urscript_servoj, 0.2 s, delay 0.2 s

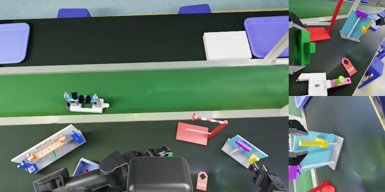R joints 110 -45 -59 -142 95 -9 25, 171 -473 181, 56 -18 -81, 30 95 0, 34. L joints -9 43 -68 -131 -40 22 -37, 220 -64 135, 19 -74 -65, -71 35 -61, 68. Camera 76 23 1252, 38 2 -92, 1 -100 -2
servoj([1.9164, -0.7899, -1.0307, -2.4755, 1.6522, -0.1560, 0.4304]) # right
rq_move(175) # right
servoj([-0.1649, 0.7523, -1.1910, -2.2941, -0.6908, 0.3919, -0.6484]) # left
rq_move(92) # left

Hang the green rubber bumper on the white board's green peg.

rq_move(173) # right
servoj([-0.0432, 0.8019, -1.1088, -2.2478, -0.4914, 0.2537, -0.4597]) # left
rq_move(192) # left
